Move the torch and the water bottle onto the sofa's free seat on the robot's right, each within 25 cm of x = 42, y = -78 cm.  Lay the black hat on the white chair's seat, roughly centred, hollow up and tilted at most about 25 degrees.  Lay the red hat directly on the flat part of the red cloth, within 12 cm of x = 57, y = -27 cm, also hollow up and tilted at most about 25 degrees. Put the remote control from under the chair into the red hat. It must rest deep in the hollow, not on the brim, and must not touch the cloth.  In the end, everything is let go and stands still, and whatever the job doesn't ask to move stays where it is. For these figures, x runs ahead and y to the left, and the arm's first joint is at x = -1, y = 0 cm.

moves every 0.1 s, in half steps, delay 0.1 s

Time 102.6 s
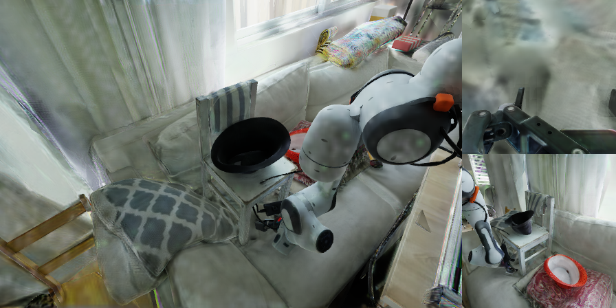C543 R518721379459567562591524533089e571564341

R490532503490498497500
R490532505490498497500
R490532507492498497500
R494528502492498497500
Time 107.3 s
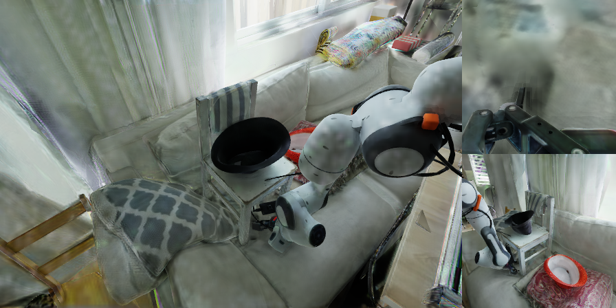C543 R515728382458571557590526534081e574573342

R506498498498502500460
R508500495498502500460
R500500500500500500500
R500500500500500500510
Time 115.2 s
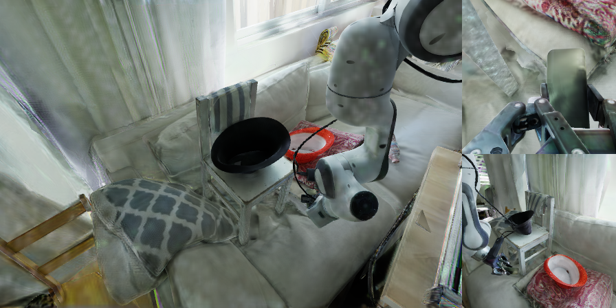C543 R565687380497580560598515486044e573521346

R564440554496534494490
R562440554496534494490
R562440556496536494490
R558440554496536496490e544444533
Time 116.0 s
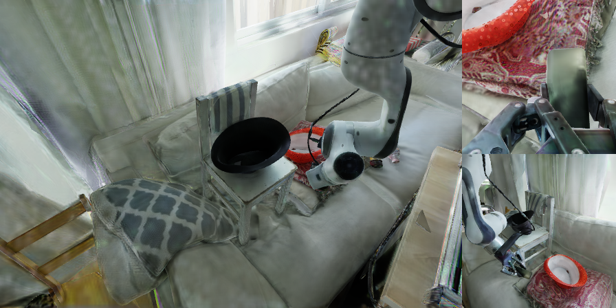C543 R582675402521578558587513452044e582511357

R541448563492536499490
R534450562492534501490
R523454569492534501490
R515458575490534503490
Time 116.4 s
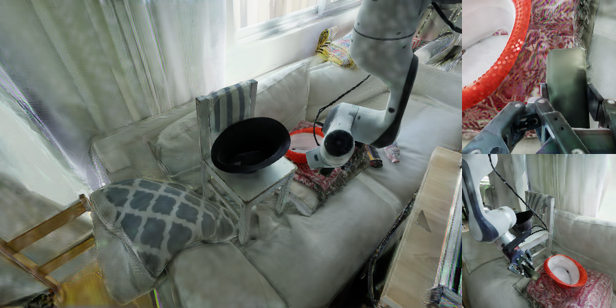C543 R589669412532578553576511436044e588507362

R509464574490532503490
R498470580488532505490
R488476583486532505490
R478482582486530505490
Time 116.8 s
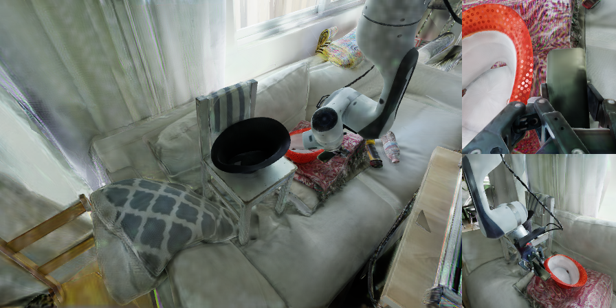C543 R593665425542580544563510423044e594505367

R464490583486528505490
R456500581484526503490
R449510578484522503490
R445522578484522503490
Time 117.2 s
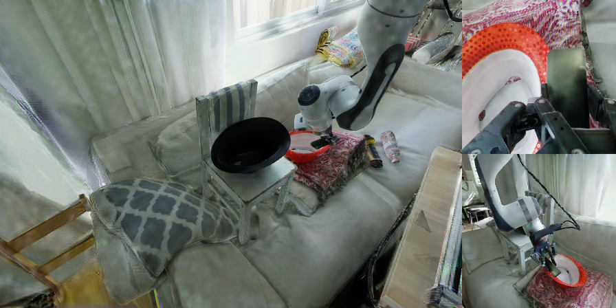C543 R590662438546583532550506413044e600507373

R443530578484522503490
R443534578484520503490
R447554570486514503490
R450572564488510503490
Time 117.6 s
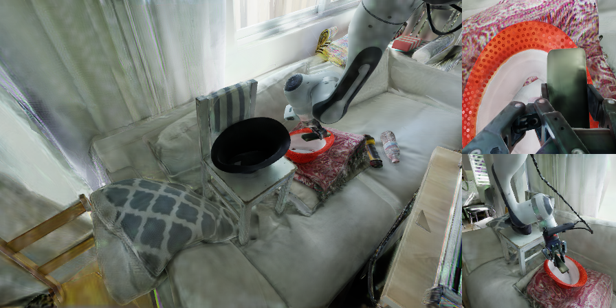C543 R584664449548585522539502408044e603516379

R457576547490508501490
R464580533492504501490
R469580522
R473578514
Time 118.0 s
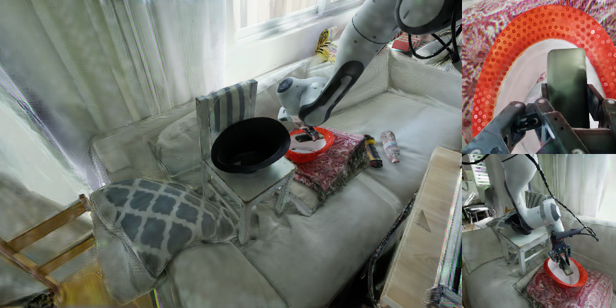C543 R581674455548586517535499406043e602529383

R477574512
R478550508
R478544508
R478536506
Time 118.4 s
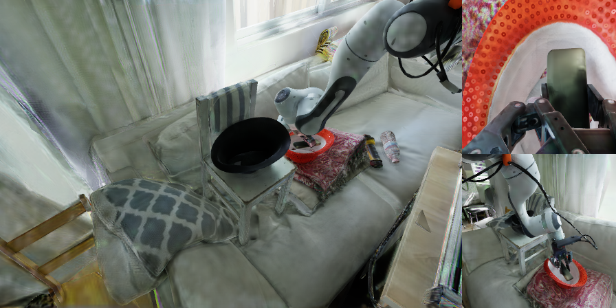C543 R580684457548586517535499406043e602540384

R480534505
R480526501
R482524501
R482520499
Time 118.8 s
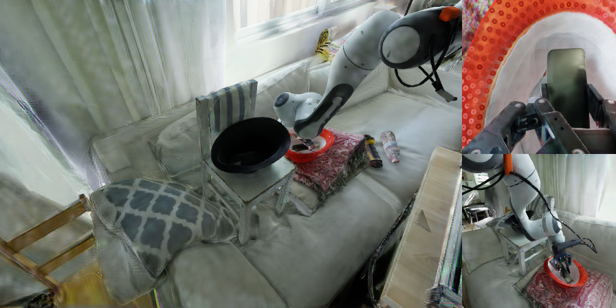C543 R580689457548586517535499406043e602546384

R482520499
R482520499
R482520499
R482520499
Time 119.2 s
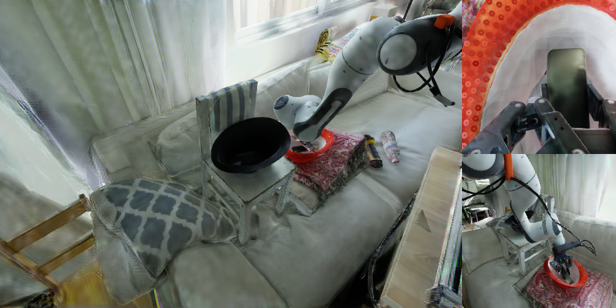C543 R580692458548586517535499406043e602549384

R484516497
R484510497
R484504497
R484502497
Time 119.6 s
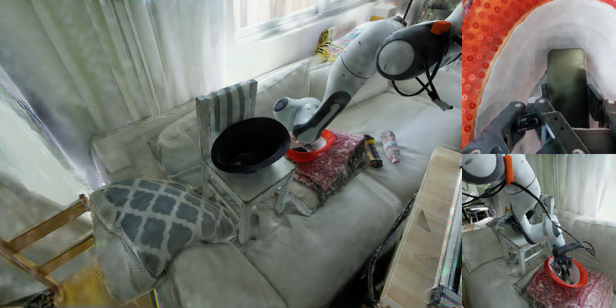C543 R580694458548586517535499406043e602552383

R484502497
R484502497
R490500499
R494500498
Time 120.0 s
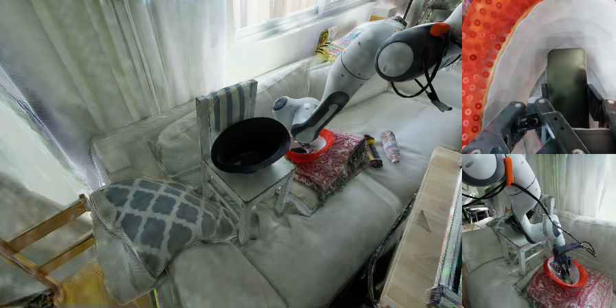C543 R578694457547587515535498406043e602552383

hold
hold
hold
R504496502
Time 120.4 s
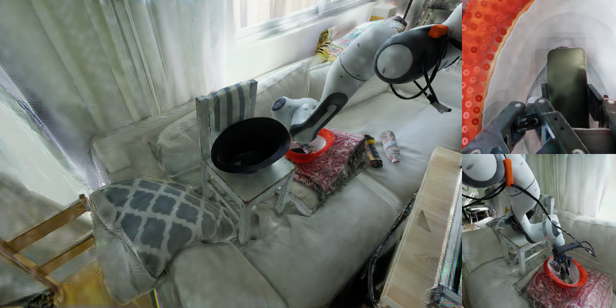C543 R577694457547587515535497406043e601553383

R504498502
R504498502
hold
hold
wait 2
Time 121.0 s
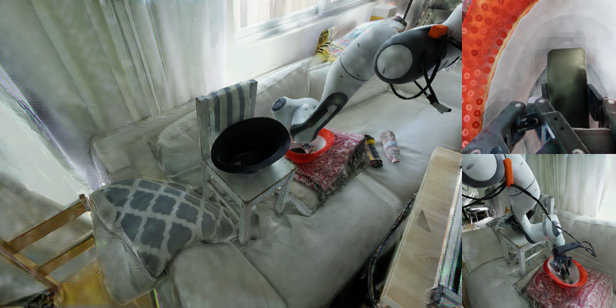C543 R578694457548586516535497406043e601553383

hold
R498498498500500500514
R500496498500500500513
R500496498500500500513
R500494500500500500507
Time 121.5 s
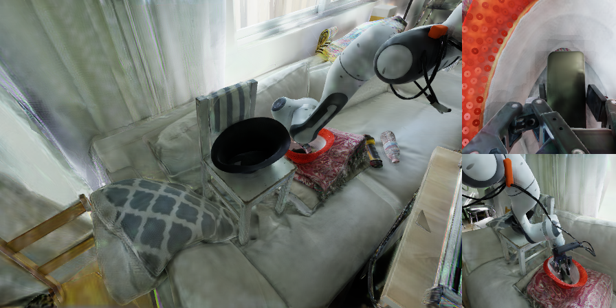C543 R577694457548586516536497407052e601553383

R500474498
R500452498
R498428496
R499412492
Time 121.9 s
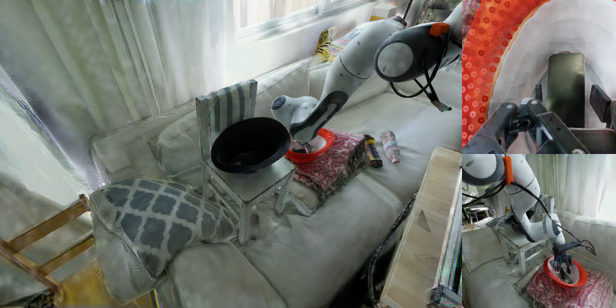C543 R577692458548586516536498407055e601551383

R497392484
R494378476
R481366463496502504500
R473362454495502508500
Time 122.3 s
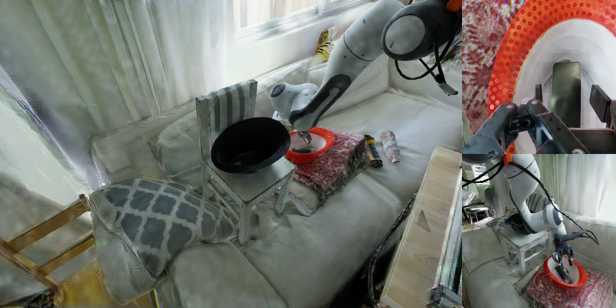C543 R575678460547586517536499407055e601538383

R474388450492504523500
R482418447488506535500
R493456450485508547500
R499480456484508555500
